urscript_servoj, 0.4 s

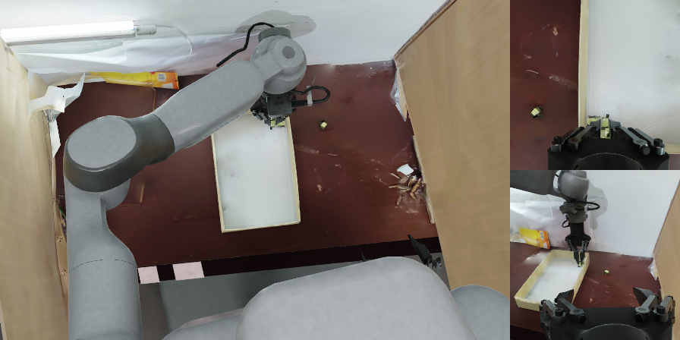R joints 9 -70 -146 140 6 29 10, 125 -219 222, 85 13 -51, 14 -99 -2, 89. L joints -7 -92 75 -58 20 -33 67, 433 -97 23, -14 1 -99, 12 99 0, 14. Camera 123 16 1340, 16 -4 -99, -23 -97 0
servoj([0.1656, -1.2300, -2.5566, 2.4508, 0.1038, 0.4977, 0.1703]) # right
rq_move(0) # right
servoj([-0.1290, -1.5977, 1.3122, -1.0091, 0.3505, -0.5770, 1.1700]) # left
rq_move(216) # left

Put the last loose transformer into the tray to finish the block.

servoj([-0.1811, -1.5612, 1.2669, -1.1002, 0.2736, -0.4547, 1.2544]) # left
rq_move(186) # left
